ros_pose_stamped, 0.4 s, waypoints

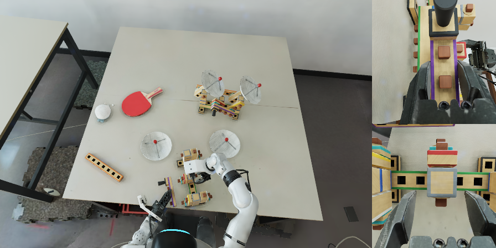R 312 -48 109, -15 48 -86, 97 26 -2, 57. L 241 57 64, 88 -48 0, 1 2 100, 31. Camera 65 -12 1050, 47 2 -88, 6 -100 1
right_pose: {position: {x: 0.3122, y: -0.0476, z: 0.1092}, orientation: {x: -0.590, y: -0.765, z: -0.151, w: 0.212}}
right_gripper: {position: 0.0567}
left_pose: {position: {x: 0.2408, y: 0.0573, z: 0.0644}, orientation: {x: 0.604, y: 0.367, z: 0.354, w: 0.613}}
left_gripper: {position: 0.0311}

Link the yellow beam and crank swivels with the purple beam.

right_pose: {position: {x: 0.3125, y: -0.0477, z: 0.1093}, orientation: {x: -0.590, y: -0.764, z: -0.151, w: 0.212}}
right_gripper: {position: 0.0576}
left_pose: {position: {x: 0.2394, y: 0.0490, z: 0.0641}, orientation: {x: 0.608, y: 0.362, z: 0.353, w: 0.613}}
left_gripper: {position: 0.0000}
